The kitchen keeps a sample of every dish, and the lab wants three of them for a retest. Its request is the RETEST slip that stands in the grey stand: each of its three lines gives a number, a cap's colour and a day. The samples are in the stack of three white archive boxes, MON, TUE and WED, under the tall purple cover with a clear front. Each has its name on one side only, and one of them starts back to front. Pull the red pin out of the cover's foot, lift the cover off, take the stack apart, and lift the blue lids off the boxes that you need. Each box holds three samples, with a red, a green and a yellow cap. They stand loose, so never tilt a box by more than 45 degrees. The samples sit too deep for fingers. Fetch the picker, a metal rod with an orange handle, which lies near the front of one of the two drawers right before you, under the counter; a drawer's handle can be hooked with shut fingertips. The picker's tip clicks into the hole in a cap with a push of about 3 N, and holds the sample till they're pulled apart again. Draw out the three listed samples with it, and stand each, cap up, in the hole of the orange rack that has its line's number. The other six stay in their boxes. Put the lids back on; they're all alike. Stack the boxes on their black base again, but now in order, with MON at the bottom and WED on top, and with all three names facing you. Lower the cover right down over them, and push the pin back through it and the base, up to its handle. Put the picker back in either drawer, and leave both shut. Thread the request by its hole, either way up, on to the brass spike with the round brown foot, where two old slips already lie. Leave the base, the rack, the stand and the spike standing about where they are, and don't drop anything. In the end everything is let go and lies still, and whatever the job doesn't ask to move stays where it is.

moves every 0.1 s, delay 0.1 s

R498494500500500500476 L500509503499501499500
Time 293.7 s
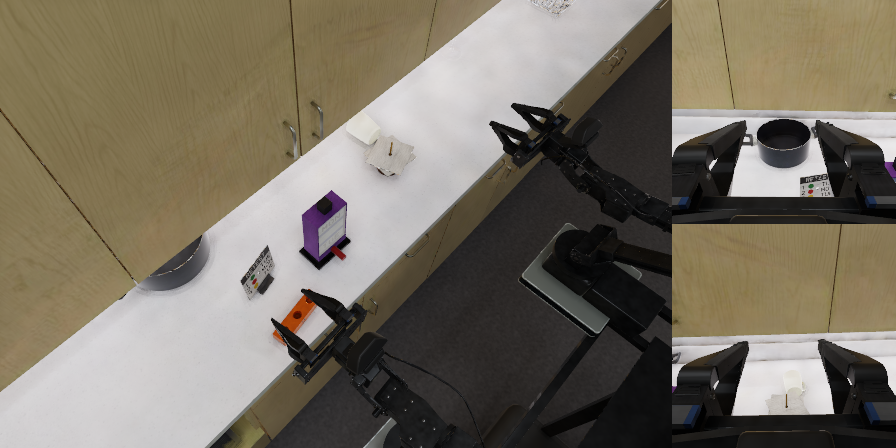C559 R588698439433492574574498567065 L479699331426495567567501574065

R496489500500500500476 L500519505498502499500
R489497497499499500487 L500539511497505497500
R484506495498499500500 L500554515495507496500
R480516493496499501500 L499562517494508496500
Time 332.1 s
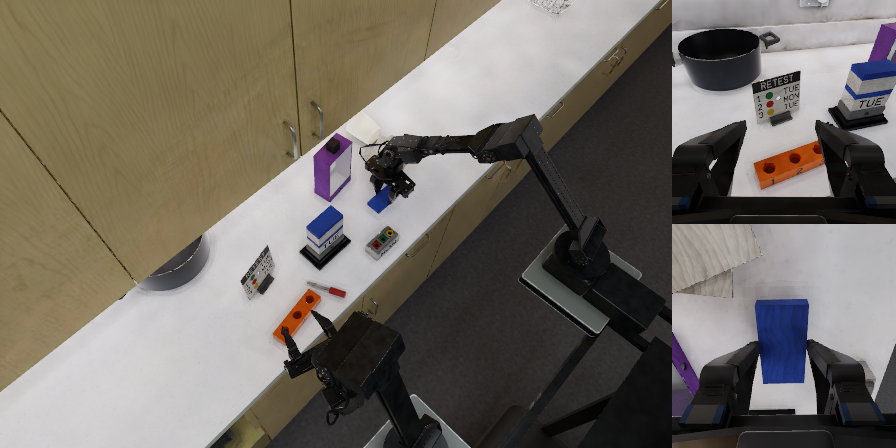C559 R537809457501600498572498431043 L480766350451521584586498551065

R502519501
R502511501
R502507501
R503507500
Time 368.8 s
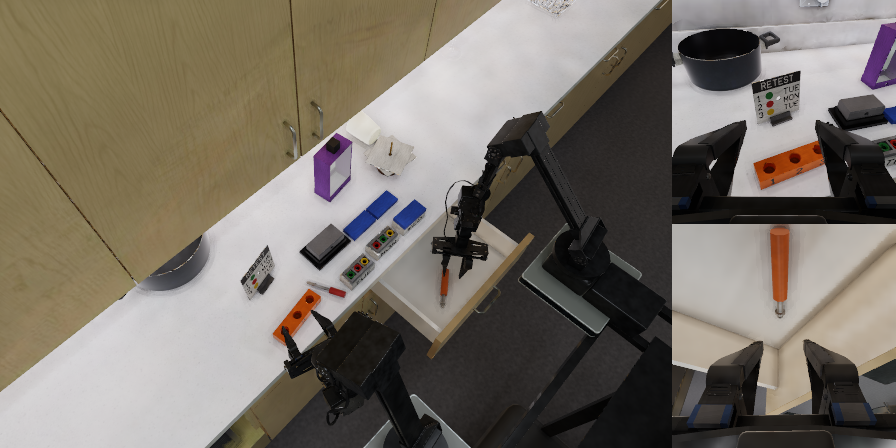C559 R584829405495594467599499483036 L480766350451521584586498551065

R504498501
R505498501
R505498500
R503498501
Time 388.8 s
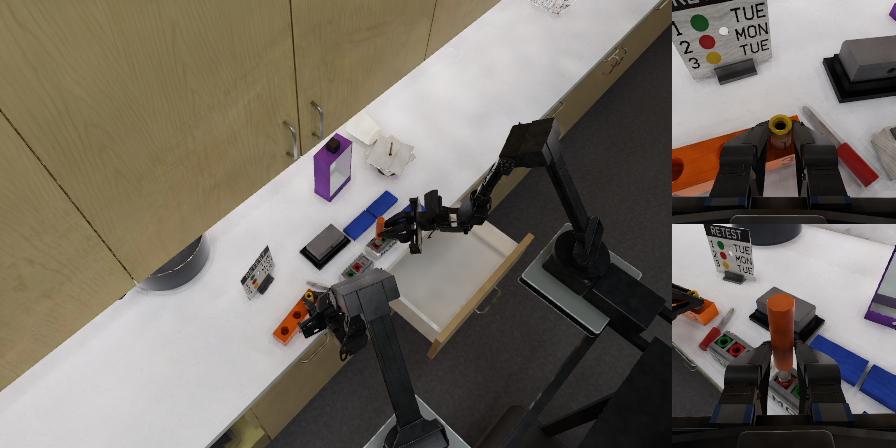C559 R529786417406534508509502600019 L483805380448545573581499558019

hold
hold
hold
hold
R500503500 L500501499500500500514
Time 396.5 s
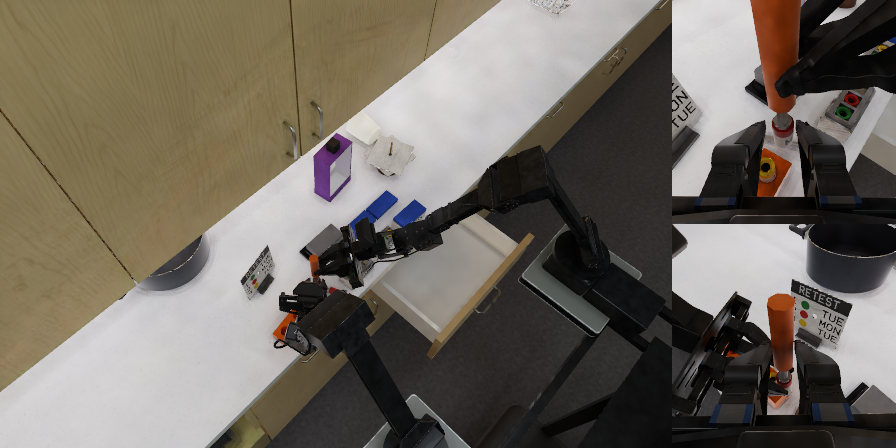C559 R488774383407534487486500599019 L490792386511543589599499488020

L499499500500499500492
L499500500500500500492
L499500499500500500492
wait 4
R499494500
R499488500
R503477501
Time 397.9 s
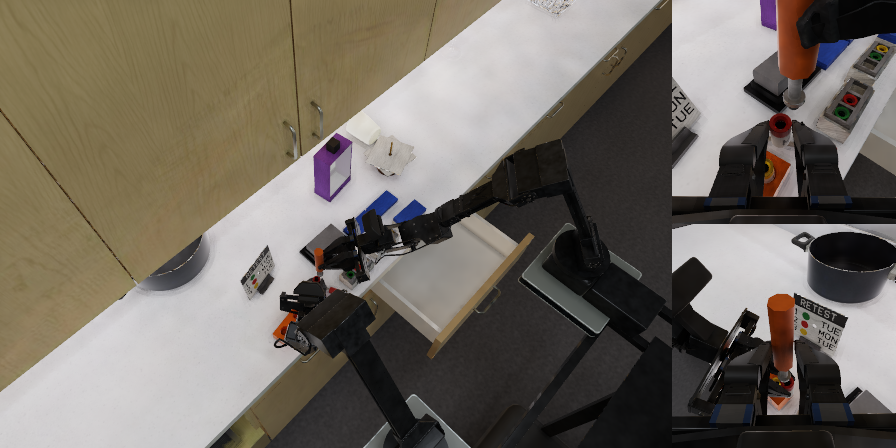C559 R496767384407533486485500599019 L490792387511543589599499488020

R558536537500504500490 L494486494500491500490
R540536522 L487487483500480500490
R524538511 L482492475500470501490
R513531502499500497490 L479497470500464500490
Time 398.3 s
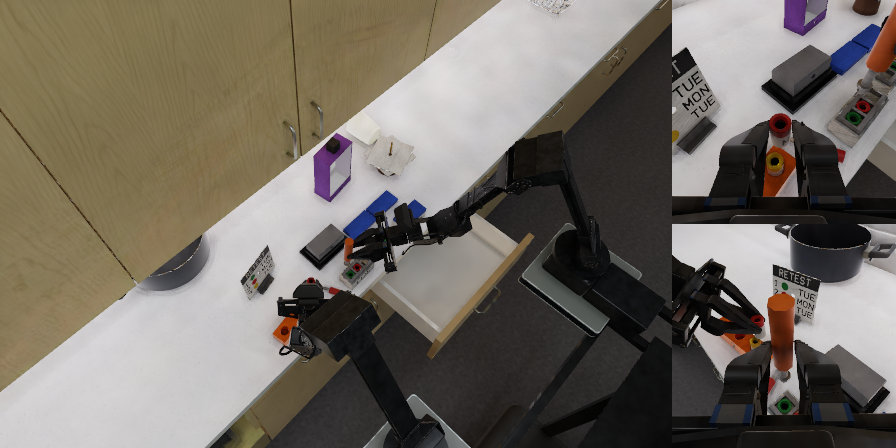C559 R509775394405530489488499599019 L484789382491543590599499511020

R509522502499500497490 L480499468500463500490
R508516502499501497490 L482508470500465500490
R508515502500501497490 L483517471500468500490
R508515503500501496490 L492525480499480499490
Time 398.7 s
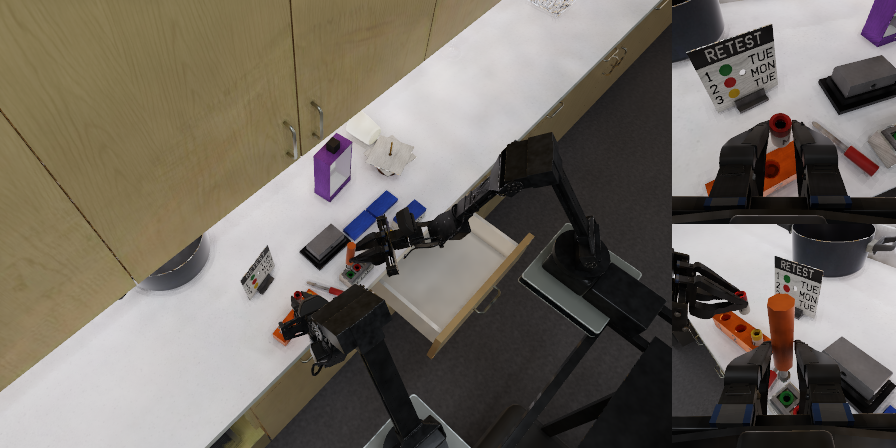C559 R509777393405529489488500599019 L475791373454541578586499551020

R508515502500501496490 L498529487498491499490
R506511502500500497490 L501520493499497499490
R504507502 L502509498
R503504502 L502504499
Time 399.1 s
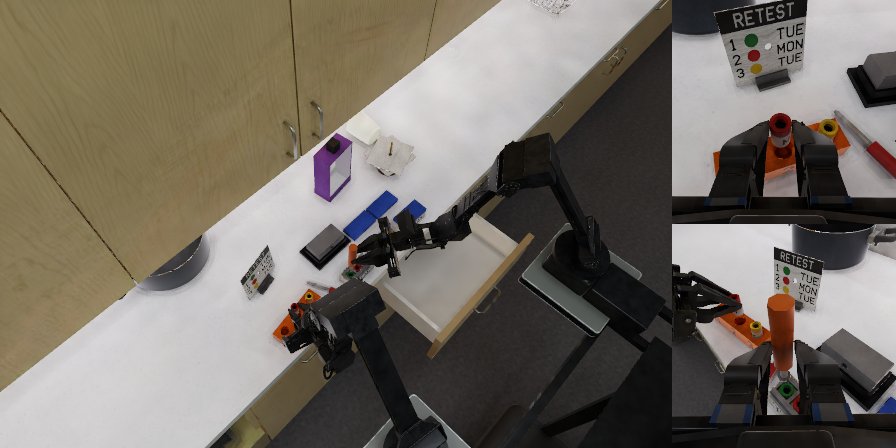C559 R511780394406532489488500599019 L475797369448542574581499558020

R501502501 L503503499
L503503499
L503503499
L503502500
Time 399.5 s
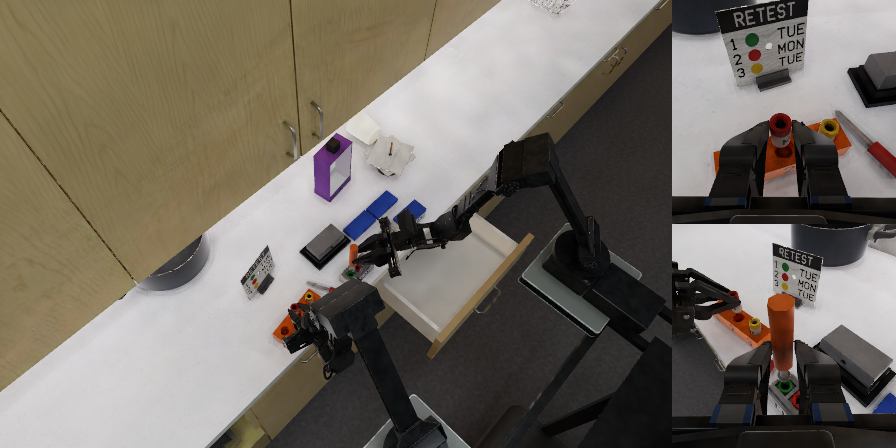C559 R511781394406532489488500599019 L475797369448542574581499558020

L502501500
L502501500
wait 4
R499504500 L502504499
R498509501 L504507499
R496512501 L503505499
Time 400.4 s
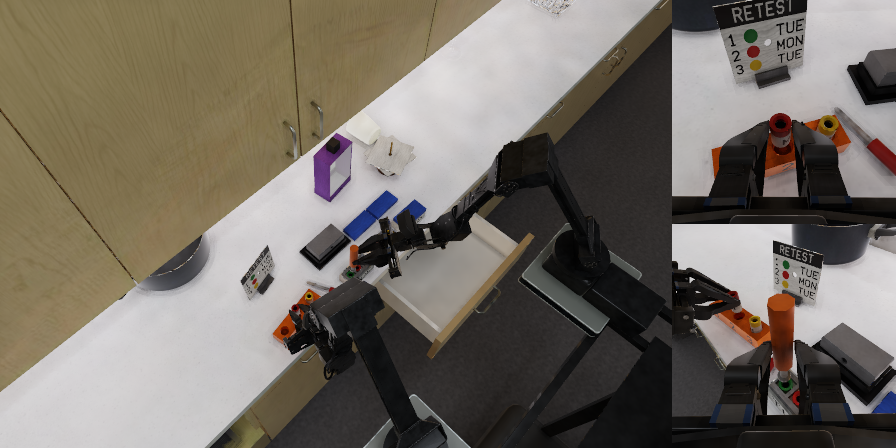C559 R512783394406533488488500599019 L476799369448543574581498558020

R494511502 L502502500
R495505502
R496500502
R496498502
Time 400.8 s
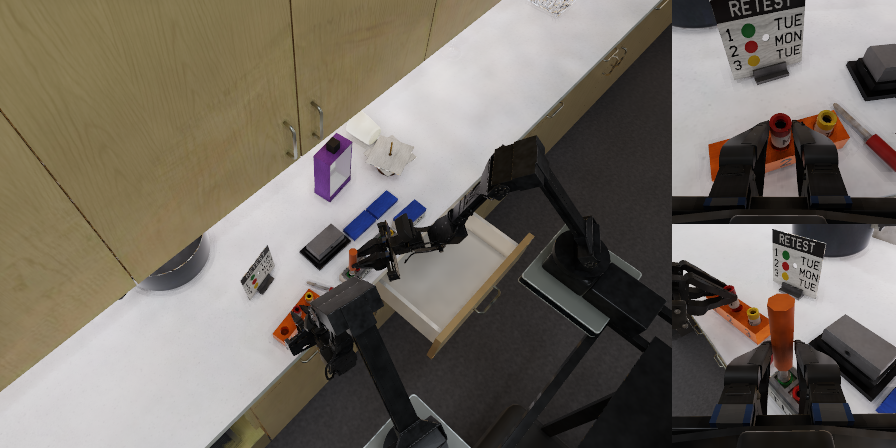C559 R511786394406533488488500599019 L476800369448543574581498558020

R497497501
R497497501
R497497501
R498498501
R499498501
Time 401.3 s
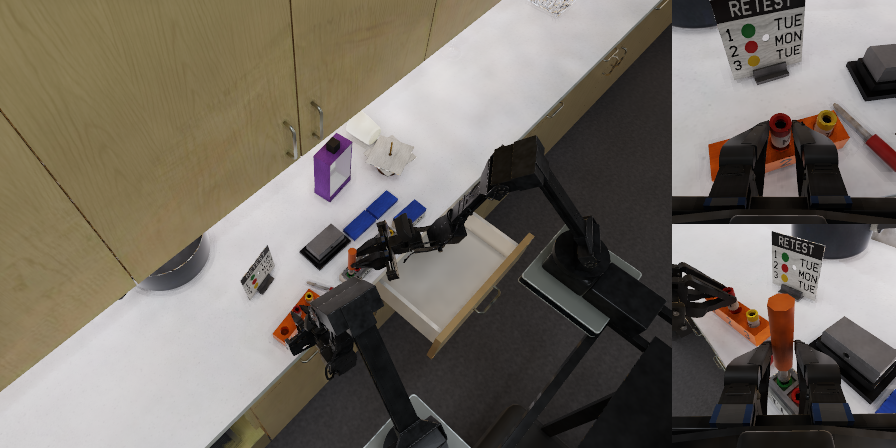C559 R510786394406532488488500599019 L476800369448543574581498558020

R499500500
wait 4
R501504499 L500503500
R501507499 L499505500
R500509499 L499507501
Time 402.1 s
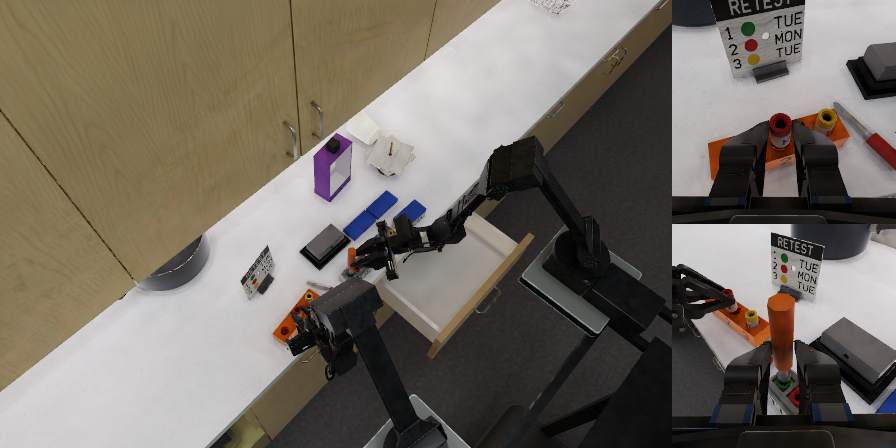C559 R510787394406532489488500599019 L476801368448543574581499558020

R500509499 L498508501
R500508498 L498509501
R500508499 L499511500
R501507499 L500508499
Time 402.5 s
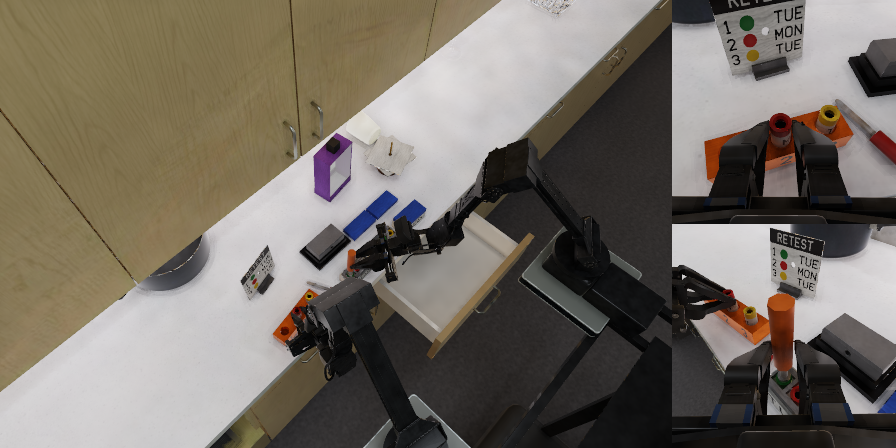C559 R510789394406532489488500599019 L476804369448543574581499558020

R501504499 L499504500
R501503499
R501504499
R501500499
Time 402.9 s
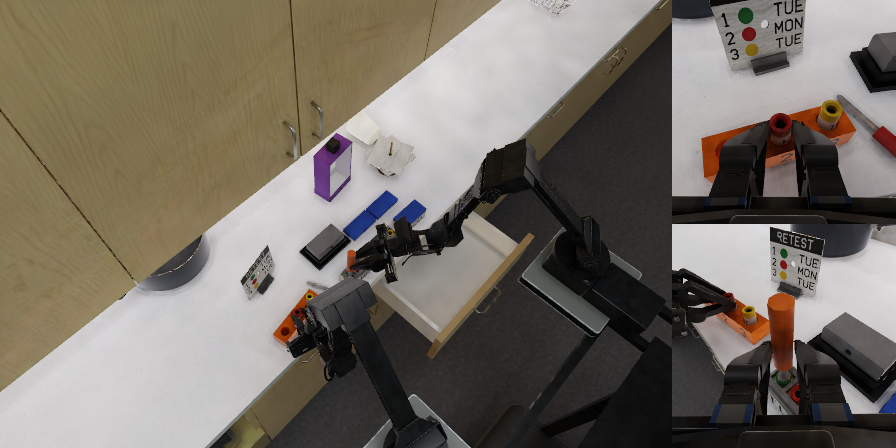C559 R510790394406531489488500599019 L476804369448543574581499558020

R501495499
R500489499
R500484499
R500473499
R500464498
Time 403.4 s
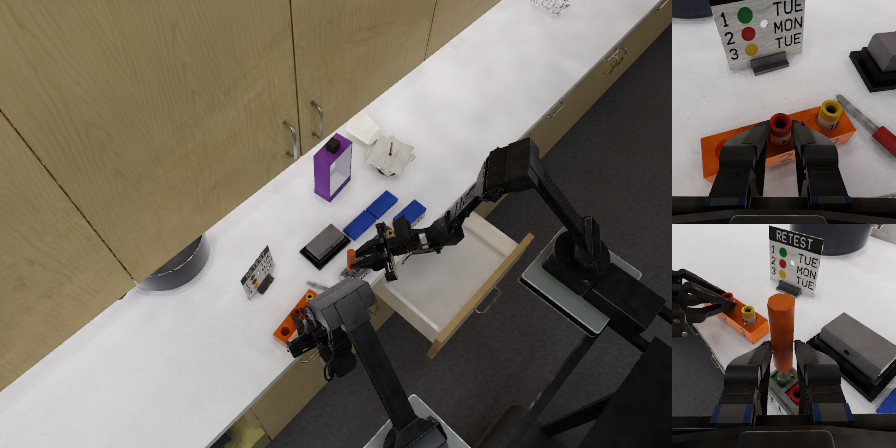C559 R510787395406533489488500599019 L476805369448543574582499558020

R501465497
R501469498
R501480498
R501487498
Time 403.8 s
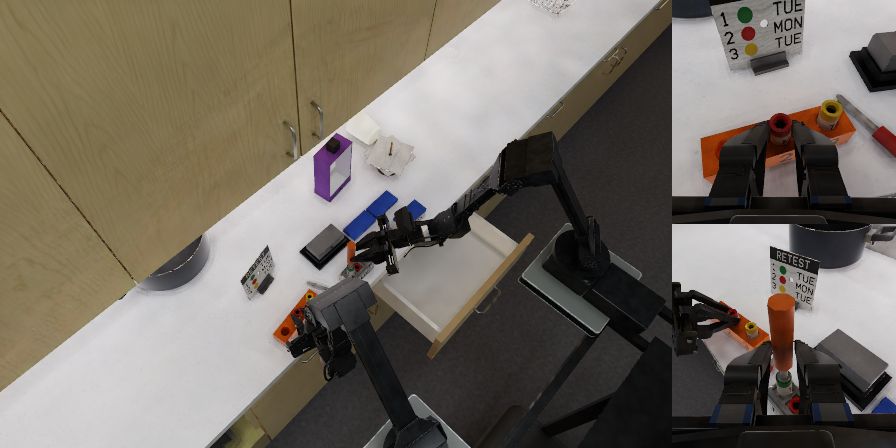C559 R510778395406533489489499599019 L476805369448543574582498558020

R501492498
R501493497
R501493498
R501492498
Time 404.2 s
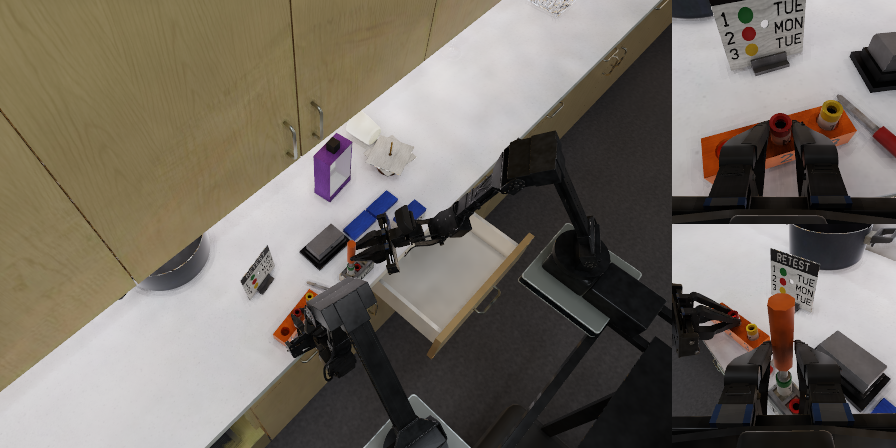C559 R510778395406533489488500599019 L476805369448543574582498558020

R500494498
R500497498
R500499498
hold
